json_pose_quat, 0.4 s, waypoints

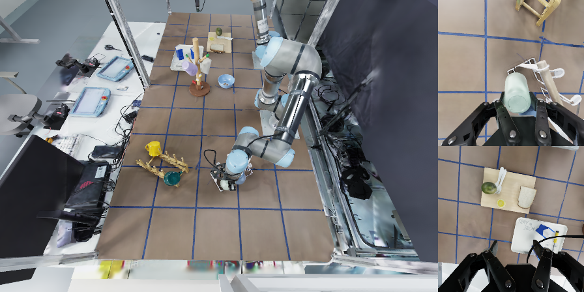R 633 -583 305, -1 1 -100, -17 99 1, 83. L 371 845 144, 0 -9 -100, 7 -99 9, 60. Camera 447 1137 1015, -2 -49 -87, -100 -1 3
{"right": {"position": [0.633, -0.583, 0.305], "rotation": [0.005, 0.084, -0.996, -0.005], "gripper": 0.083}, "left": {"position": [0.371, 0.845, 0.144], "rotation": [0.044, 0.998, 0.033, 0.001], "gripper": 0.060}}

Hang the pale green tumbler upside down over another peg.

{"right": {"rotation": [0.004, 0.084, -0.996, -0.005], "gripper": 0.084}, "left": {"position": [0.379, 0.843, 0.252], "rotation": [0.043, 0.999, 0.033, 0.001], "gripper": 0.020}}
